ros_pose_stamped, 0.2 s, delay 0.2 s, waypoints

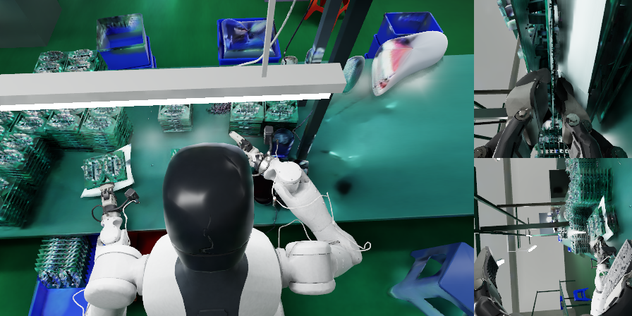R 447 -61 361, 68 73 -9, -6 -6 -100, 120. L 440 492 77, 97 26 -2, -2 -1 -100, 3. Camera -111 -48 1216, 50 -3 -87, -5 -100 0
right_pose: {position: {x: 0.4471, y: -0.0606, z: 0.3607}, orientation: {x: -0.686, y: 0.272, z: -0.248, w: 0.628}}
right_gripper: {position: 0.1195}
left_pose: {position: {x: 0.4397, y: 0.4925, z: 0.0765}, orientation: {x: -0.568, y: 0.435, z: -0.426, w: 0.554}}
left_gripper: {position: 0.0034}

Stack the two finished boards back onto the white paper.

right_pose: {position: {x: 0.4472, y: -0.0612, z: 0.3608}, orientation: {x: -0.686, y: 0.270, z: -0.251, w: 0.627}}
right_gripper: {position: 0.1201}
left_pose: {position: {x: 0.4400, y: 0.4923, z: 0.0756}, orientation: {x: -0.567, y: 0.436, z: -0.427, w: 0.553}}
left_gripper: {position: 0.0127}
